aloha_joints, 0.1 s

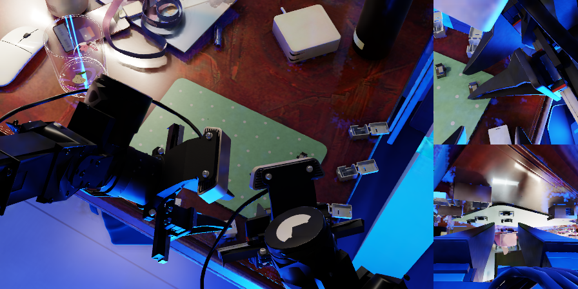R joints 45 92 32 23 26 18, 321 -85 24, 80 19 -57, -24 97 0, 26. L joints -30 110 64 -11 48 49, 307 -22 51, -6 -83 -55, -100 6 0, 34. Camera 0 1 704, 52 -2 -85, 1 -100 3
[-0.518, 1.914, 1.123, -0.189, 0.833, 0.858, 0.39, 0.778, 1.604, 0.553, 0.398, 0.454, 0.309, 0.29]

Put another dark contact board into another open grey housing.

[-0.518, 1.914, 1.123, -0.189, 0.833, 0.858, 0.39, 0.778, 1.622, 0.546, 0.424, 0.455, 0.309, 0.29]
